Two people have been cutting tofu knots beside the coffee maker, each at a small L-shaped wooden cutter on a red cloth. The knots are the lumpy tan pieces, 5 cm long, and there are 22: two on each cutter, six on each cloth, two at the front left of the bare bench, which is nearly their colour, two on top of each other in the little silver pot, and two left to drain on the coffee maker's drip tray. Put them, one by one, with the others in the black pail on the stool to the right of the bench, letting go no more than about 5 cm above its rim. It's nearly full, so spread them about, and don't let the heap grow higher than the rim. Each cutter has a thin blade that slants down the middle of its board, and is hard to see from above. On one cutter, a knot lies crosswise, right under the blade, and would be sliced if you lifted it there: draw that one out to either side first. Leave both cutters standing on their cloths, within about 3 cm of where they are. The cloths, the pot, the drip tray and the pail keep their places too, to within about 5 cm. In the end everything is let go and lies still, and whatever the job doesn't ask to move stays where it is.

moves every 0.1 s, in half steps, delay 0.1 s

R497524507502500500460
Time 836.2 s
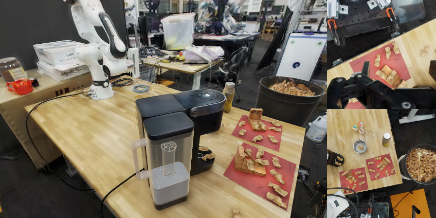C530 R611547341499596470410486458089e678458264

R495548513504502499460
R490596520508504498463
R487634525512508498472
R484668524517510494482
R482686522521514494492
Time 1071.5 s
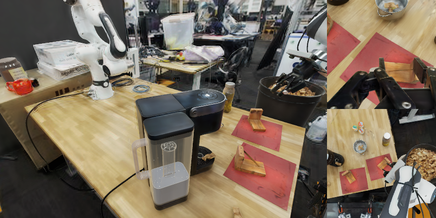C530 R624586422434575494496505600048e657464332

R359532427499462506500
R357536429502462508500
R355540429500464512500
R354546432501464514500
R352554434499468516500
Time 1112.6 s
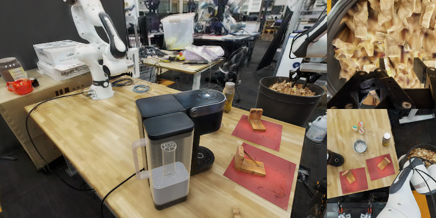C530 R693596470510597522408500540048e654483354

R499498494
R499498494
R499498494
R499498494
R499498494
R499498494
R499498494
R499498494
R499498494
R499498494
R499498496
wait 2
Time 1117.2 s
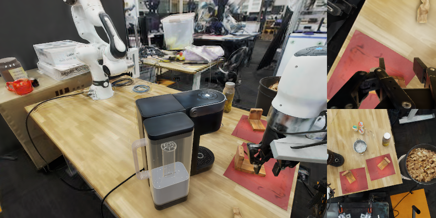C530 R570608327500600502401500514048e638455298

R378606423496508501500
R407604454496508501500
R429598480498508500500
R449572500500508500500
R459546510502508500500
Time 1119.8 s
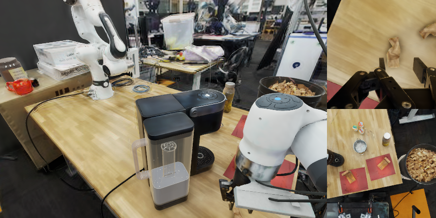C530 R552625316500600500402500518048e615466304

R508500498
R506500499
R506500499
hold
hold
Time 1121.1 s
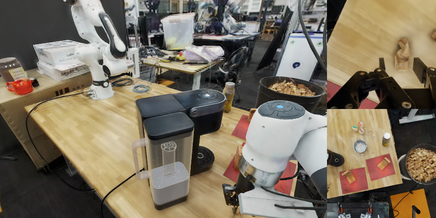C530 R557632315502600500401502515048e612468304

R480532502
R476522505
R476520505501504504500
R482520502
R490518500500502502460
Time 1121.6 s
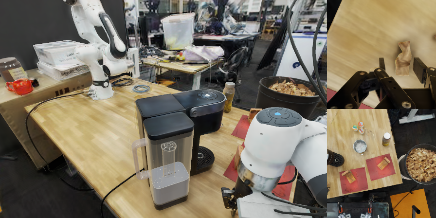C530 R554634316500600500401500516047e608471305

R496512499500502502460
R500504500500502500460
R500498500500500500465
R500494500500500500474
R502494500500500500484
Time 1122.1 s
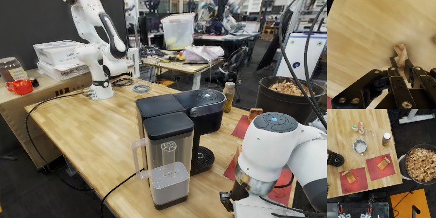C530 R554636316500600500401500516016e607472305

R504494499500500500484
R504494499500500500484
R504494499
R504494499
R504494499
R504494499
R504470501
R507444503
R525416522
R547396539
R580386574497502496490
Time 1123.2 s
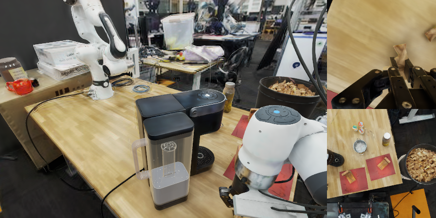C530 R554627319499600502402499517016e616466304

R606384601
R626392619496502499490
R633398624496502499490
R635408622496502499490
R631414620498502498490
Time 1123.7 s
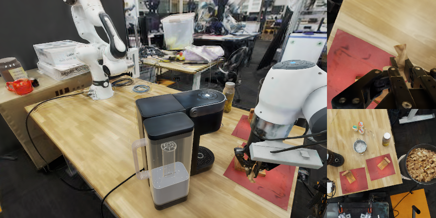C530 R575609344500600501402500522016e636456303

R627422623498502498490
R625428626496502501490
R624432628496502501490
R625436632496504501490
R619440635
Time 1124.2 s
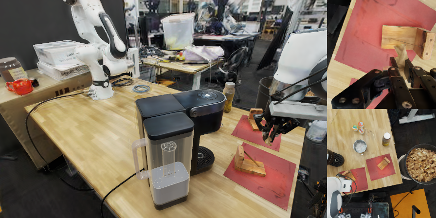C530 R596598366500600502404499526016e650453301

R616442642496502501490
R613448646496502499490
R614452650496502499490
R613458653496502499490
R611466657495502497490
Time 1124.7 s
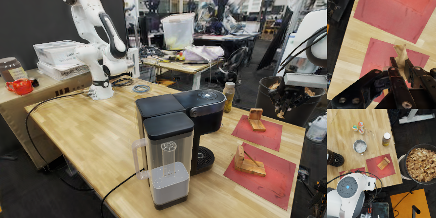C530 R618587392499600503405498531016e656453303

R610474661493502497490
R609482664493502497490
R608488668492502500490
R608492672492502500490
R609498674492502500490
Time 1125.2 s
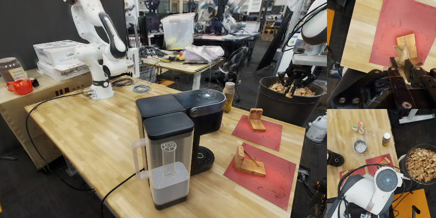C530 R641579419500600503407499537016e654456314

R610504678494502499490
R608516678494500501490
R606526681494498501490
R593550669492498502490
R583572659492496502490
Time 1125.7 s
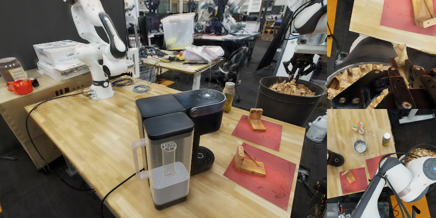C530 R663577446501600503409500541016e651466333

R554602626492496502490
R530624600495494503490
R508622572495494505490
R499608555497494507490
R495572544499494506532
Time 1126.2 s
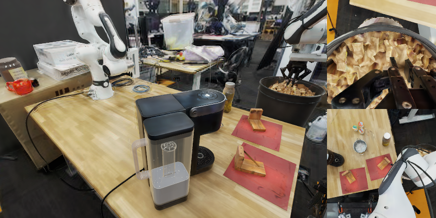C530 R672593461503600499410503542016e651480350

R495544534501494506532
R493524528502494508532
R492518522502494508523
R491518518502494508514
R493522514500494508505
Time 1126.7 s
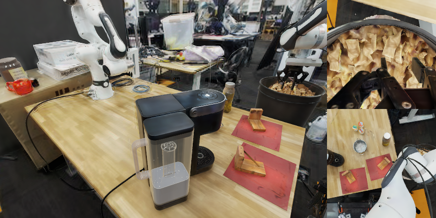C530 R672595463503600500409502542049e651484354

R494522511499494506500
R498518509
R499510506
R496502503
R496496501
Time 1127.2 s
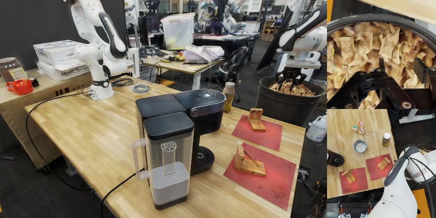C530 R671599465500600500408500540049e652487356

R497494496
R499494494
R500496492
R500496492
R501496494
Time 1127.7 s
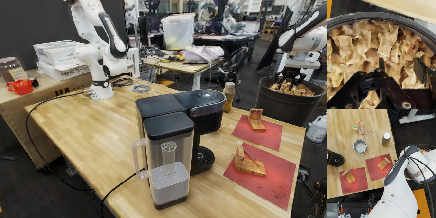C530 R671599466500600500408500539049e652487356

R501496494
R501496496
R501496496
R501496496
R501496496
R501496496
R501498496
R501500496
R501500496
